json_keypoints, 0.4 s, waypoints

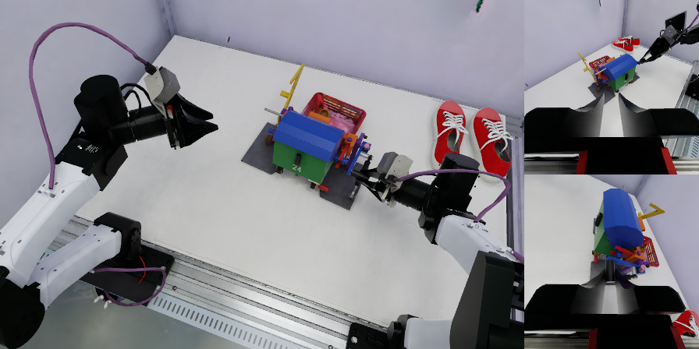R 313 -145 131, 30 93 -22, 90 -20 38, 18. L 251 183 260, 67 -74 -7, -74 -67 0, 28. Camera -153 -67 800, 50 17 -85, 33 -94 1
{"right": {"points": [276.8, -256.4, 157.6, 295.8, -141.3, 123.5, 330.2, -149.0, 138.0]}, "left": {"points": [170.8, 272.0, 267.6, 233.0, 166.9, 259.5, 268.9, 199.3, 259.8]}}

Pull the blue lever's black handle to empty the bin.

{"right": {"points": [277.5, -254.3, 169.7, 304.5, -139.5, 145.4, 321.5, -143.1, 155.3]}, "left": {"points": [170.6, 271.9, 267.5, 233.0, 166.8, 259.4, 268.8, 199.2, 259.6]}}
